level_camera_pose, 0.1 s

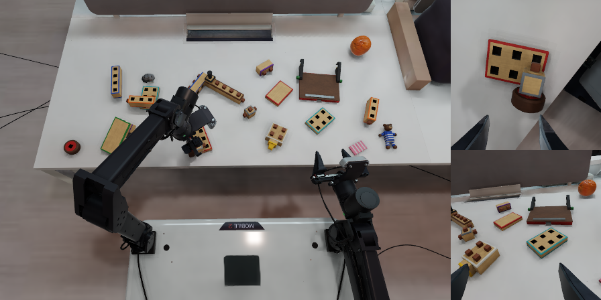R 329 776 288, -15 15 98, 98 14 13, 88. L -113 799 353, 9 98 17, 53 10 -84, 49. Camera 907, 1 93 36, 100 -1 0
R582694322485515598598514513088 L472700338509598517553510416049

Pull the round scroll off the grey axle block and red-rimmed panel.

L474702337504600509545506411050
